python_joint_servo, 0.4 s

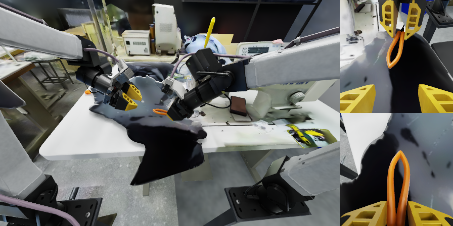R joints 35 80 50 -21 -23 -22, 255 -29 131, 25 65 -71, 92 -40 -5, 19. L joints -10 105 79 -70 61 94, 288 91 161, -21 -85 -49, -98 20 6, 43. Camera -74 2 428, 74 -7 -67, -7 -100 2
right.servo_j([0.613, 1.392, 0.869, -0.368, -0.396, -0.384])
right.gripper.move(0.019)
left.servo_j([-0.179, 1.840, 1.373, -1.227, 1.069, 1.641])
left.gripper.move(0.043)

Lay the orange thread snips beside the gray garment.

right.servo_j([0.601, 1.521, 1.065, -0.451, -0.576, -0.598])
right.gripper.move(0.014)
left.servo_j([-0.186, 1.789, 1.375, -1.218, 1.051, 1.622])
